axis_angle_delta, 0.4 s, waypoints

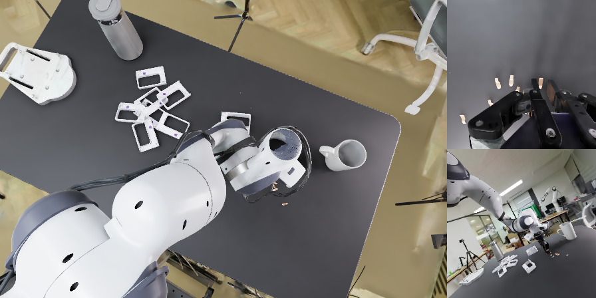R 581 -213 17, 0 0 -100, 86 50 0, 19. Camera 400 -163 964, 18 9 -98, 47 -88 0

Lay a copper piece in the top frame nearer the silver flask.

position: -0.2 0.0 -0.3; rotation: -0.70 0.13 0.70 0.1; gripper: 2.0
